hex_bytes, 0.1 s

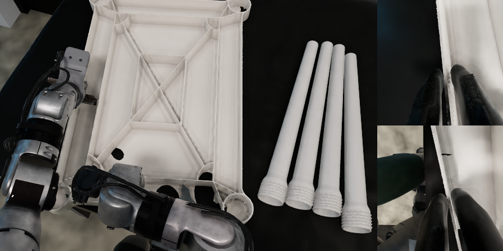R -122 681 143, -15 99 2, 13 0 99, 4. L -249 685 415, -8 75 65, 97 21 -12, 7. Camera 714, 0 91 42, 100 0 0

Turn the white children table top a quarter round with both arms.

800800800800800800FFF800800800800800800FFF
